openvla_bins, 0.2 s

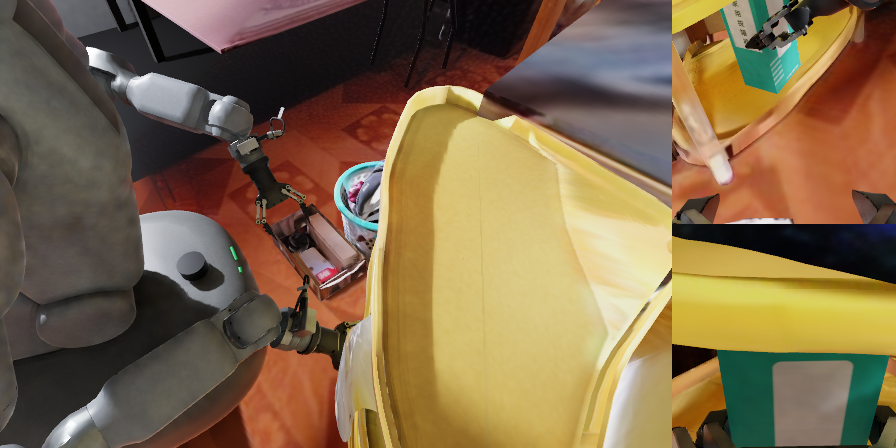R 96 285 722, 82 38 42, -5 78 -62, 76. L -102 20 816, 47 87 18, -85 50 -18, 86. Camera 918, 0 -62 -78

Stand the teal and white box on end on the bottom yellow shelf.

128 135 136 128 128 128 95 128 128 128 128 128 128 227
